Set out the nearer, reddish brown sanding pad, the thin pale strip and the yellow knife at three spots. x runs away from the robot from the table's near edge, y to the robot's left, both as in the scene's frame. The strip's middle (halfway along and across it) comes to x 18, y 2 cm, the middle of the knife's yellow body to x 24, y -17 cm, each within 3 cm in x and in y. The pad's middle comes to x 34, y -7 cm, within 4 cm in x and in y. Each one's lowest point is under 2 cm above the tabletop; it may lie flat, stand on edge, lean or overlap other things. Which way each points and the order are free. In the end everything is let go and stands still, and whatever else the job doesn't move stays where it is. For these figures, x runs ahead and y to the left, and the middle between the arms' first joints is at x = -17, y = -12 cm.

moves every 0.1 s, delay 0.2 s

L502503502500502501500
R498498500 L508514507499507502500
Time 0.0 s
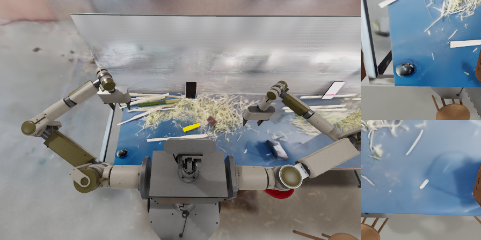C562 R612759383500600500600500503085 L418731392500600502600500501084

R498497500 L519526512499514504500
R499498501 L530539515498521506500
L541550515497527506500
L552560511496532505500
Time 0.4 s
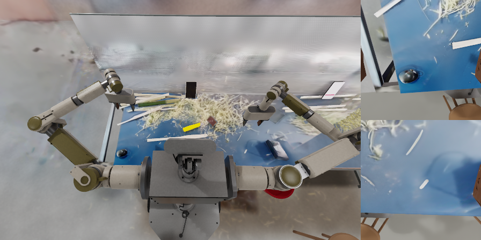C562 R612759383500600500600500503085 L424738396496600502599505484084

L562567504496535504500
L572571494496537502500
L579570483496538500500
L582567473496538498500
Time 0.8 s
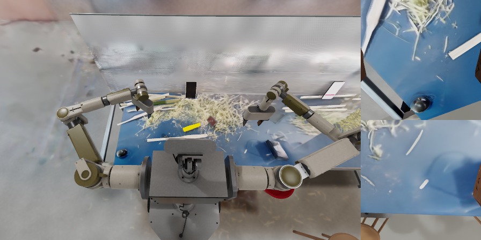C562 R612759383500600500600500503085 L452767400490599502573509432084

L581559465496535496500
L575548461496530496500
L564536463497525496500
L548525469498518495500
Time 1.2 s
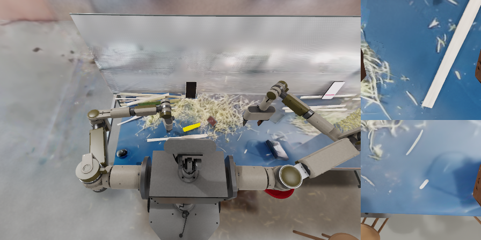C562 R612759383500600500600500503085 L482790389494600502533503406084

L527515480499510497500
L509506493500503499500
L501502499
hold
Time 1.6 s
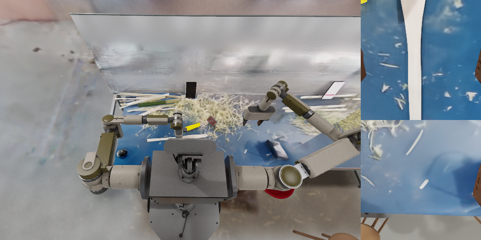C562 R612759383500600500600500503085 L500798378500600500510500400084

hold
L499502500
hold
hold
hold
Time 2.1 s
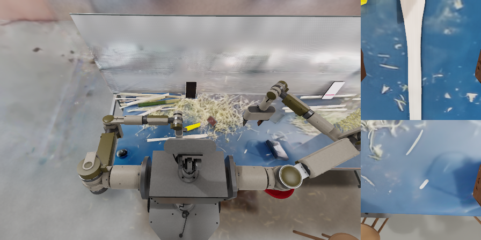C562 R612759383500600500600500503085 L500799378500600500510500400084

hold
L498511502
L493531505
L491535504
L494518500
L498504499
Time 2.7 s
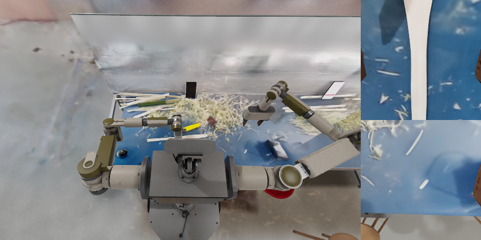C562 R612759383500600500600500503085 L498806380500600500510500400084

hold
hold
hold
L500501499500500500460
L500502500500500500460
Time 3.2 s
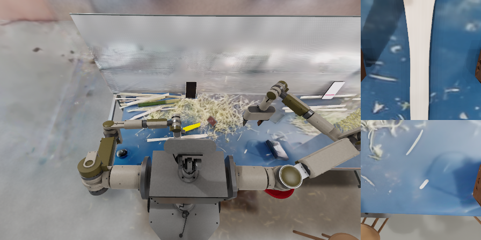C562 R612759383500600500600500503085 L497809380500600500510500401084

L501502500500500500482
L500502499500500500495
L500502500
hold
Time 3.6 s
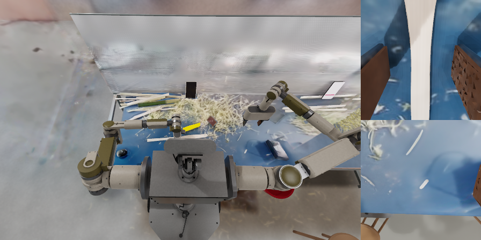C562 R612759383500600500600500503085 L497810380500600500510500401046

L500501500
L500502500
L500502499
L500502500
hold
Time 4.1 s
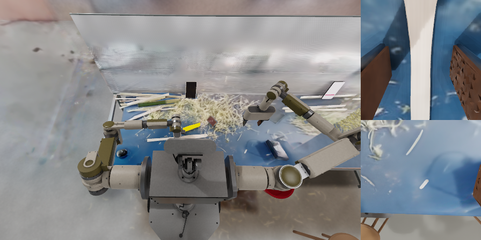C562 R612759383500600500600500503085 L497811380500600500510500401044

L500502500
L500502500
L500502500
L500500500
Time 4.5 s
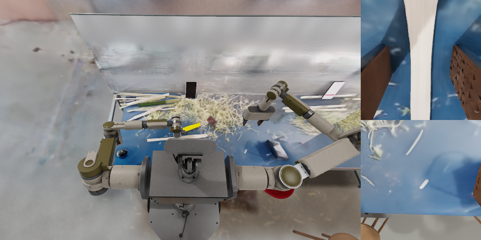C562 R612759383500600500600500503085 L497811380500600500510500401044

L500500500
hold
hold
L500501500500500500461
L500501500500500500461
